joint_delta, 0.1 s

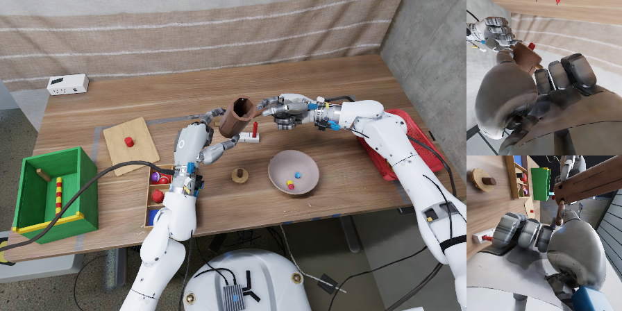R joints -33 -38 -17 -84 41 -25 47, 572 -85 257, -33 94 6, -75 -30 59, 11, tips -44 -152 230, -44 -170 230, -20 -142 134, 1 -143 131, 21 -149 124. L joints 65 26 22 -117 33 1 15, 529 13 263, 49 -76 -43, 85 32 41, 57, tips -71 133 220, -73 204 221, -32 149 122, -11 150 120, 9 156 113. Camera 68 86 850, 53 -10 -84, -18 -98 0

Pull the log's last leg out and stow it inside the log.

R502498500498499501499489t500500500i500500500r500500500 L500500500500500499500457t500500500i500500500l500500500
